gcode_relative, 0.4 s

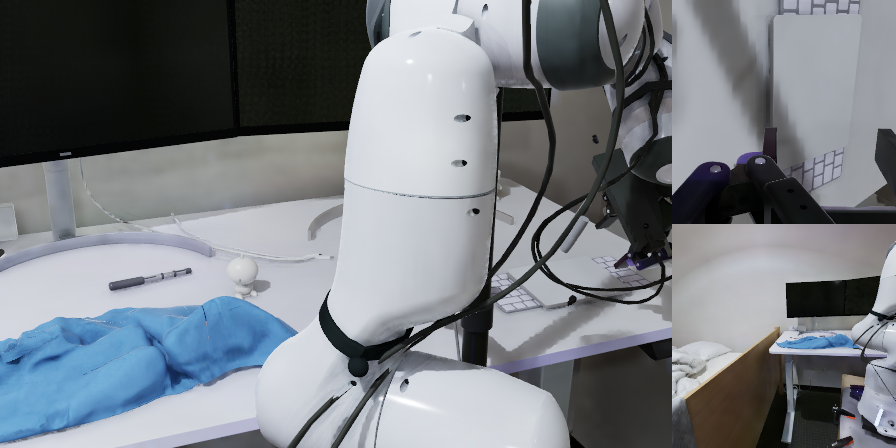R 514 -376 123, 63 18 -76, 72 23 65, 60. Camera -534 81 567, 93 -5 -36, -5 -100 0

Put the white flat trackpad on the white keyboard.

G91 G1 X-8.6 Y1.3 Z19.1 A-0.4 B0.6 C0.0 S60.5
